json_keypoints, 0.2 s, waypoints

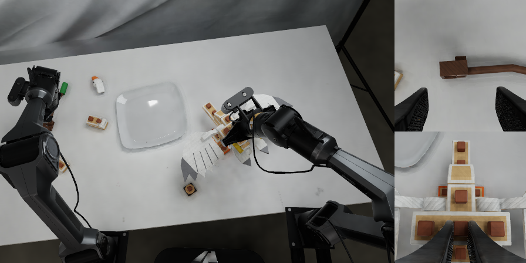R 276 -122 175, 44 25 -86, 48 -88 -1, 13. L 443 480 97, 8 50 -86, 97 -22 -4, 59. Camera -20 -13 840, 40 1 -92, -11 -99 -6
{"right": {"points": [223.2, -151.3, 278.6, 268.0, -107.2, 175.0, 283.8, -135.9, 174.8]}, "left": {"points": [433.4, 420.2, 200.4, 481.9, 471.4, 95.5, 404.6, 488.9, 98.3]}}

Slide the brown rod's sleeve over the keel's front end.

{"right": {"points": [223.2, -151.3, 278.6, 271.1, -112.8, 175.0, 280.7, -130.3, 174.9]}, "left": {"points": [431.9, 430.5, 196.9, 475.4, 483.8, 90.9, 397.7, 497.2, 95.2]}}
